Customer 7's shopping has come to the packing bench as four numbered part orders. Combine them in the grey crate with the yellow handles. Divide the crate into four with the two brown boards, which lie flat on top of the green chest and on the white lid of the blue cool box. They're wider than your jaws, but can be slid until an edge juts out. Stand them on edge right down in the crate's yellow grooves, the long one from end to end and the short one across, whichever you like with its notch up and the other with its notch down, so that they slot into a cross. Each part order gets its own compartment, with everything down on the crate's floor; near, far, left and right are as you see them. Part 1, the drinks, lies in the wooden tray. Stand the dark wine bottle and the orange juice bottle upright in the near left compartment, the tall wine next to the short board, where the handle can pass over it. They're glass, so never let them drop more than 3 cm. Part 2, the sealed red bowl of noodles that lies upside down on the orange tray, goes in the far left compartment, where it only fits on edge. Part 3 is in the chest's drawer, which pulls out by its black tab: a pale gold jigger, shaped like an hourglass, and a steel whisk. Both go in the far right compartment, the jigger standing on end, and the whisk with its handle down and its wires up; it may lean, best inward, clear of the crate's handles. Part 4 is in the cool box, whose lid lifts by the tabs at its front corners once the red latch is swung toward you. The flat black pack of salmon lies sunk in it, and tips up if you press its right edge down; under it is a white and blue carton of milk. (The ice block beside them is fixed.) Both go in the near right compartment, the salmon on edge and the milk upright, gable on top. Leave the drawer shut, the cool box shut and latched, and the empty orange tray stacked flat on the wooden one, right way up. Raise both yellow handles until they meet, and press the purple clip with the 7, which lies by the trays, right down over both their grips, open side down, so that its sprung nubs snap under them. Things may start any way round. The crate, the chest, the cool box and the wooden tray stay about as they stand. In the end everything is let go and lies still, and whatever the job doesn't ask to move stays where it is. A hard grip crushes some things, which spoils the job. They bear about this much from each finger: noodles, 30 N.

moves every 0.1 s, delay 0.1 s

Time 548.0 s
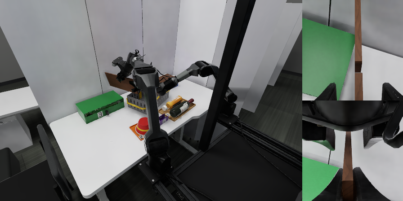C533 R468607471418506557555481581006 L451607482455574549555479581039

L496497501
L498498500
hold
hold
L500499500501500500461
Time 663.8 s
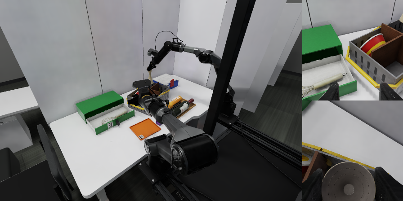C533 R497605521438577513523501597044 L486601414469538587594499534034

R500498501 L495508489497495499500
L495507490497495499500
L495507490497495499500
L495507490497496499500
L496507492497496499500
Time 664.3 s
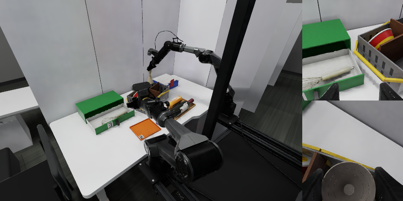C533 R497605521438577514523501597044 L484603411465539585592500538034

L497506495497497499500
L498504497498498499500
L499503497
L499503498
L499503498
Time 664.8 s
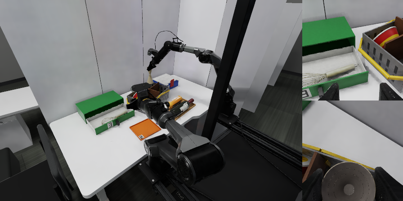C533 R496605521438577514523501597044 L483603409463540584591500541034

L500503499
L500502499
hold
hold
hold
